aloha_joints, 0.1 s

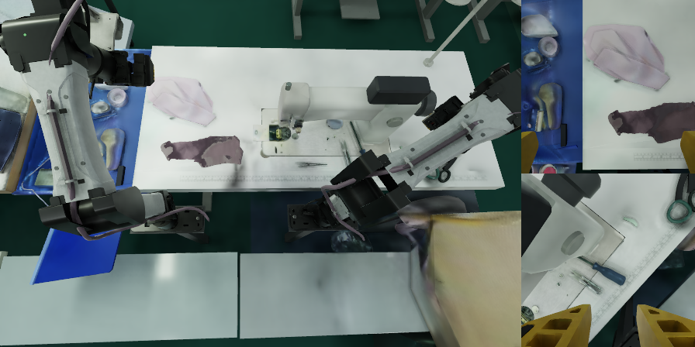R joints -61 77 92 -86 -11 -7, 153 -441 287, 32 -19 -93, -76 -63 -14, 28. L joints 12 76 98 -84 6 12, 272 270 326, 49 0 -87, -2 -100 -1, 94. Camera -129 -1 840, 31 -5 -95, -2 -100 5
[0.212, 1.326, 1.718, -1.467, 0.107, 0.204, 1.00, -1.065, 1.345, 1.612, -1.507, -0.187, -0.123, 0.30]

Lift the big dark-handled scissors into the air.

[0.212, 1.326, 1.718, -1.467, 0.107, 0.204, 1.00, -1.137, 1.424, 1.604, -1.467, -0.202, -0.141, 0.30]
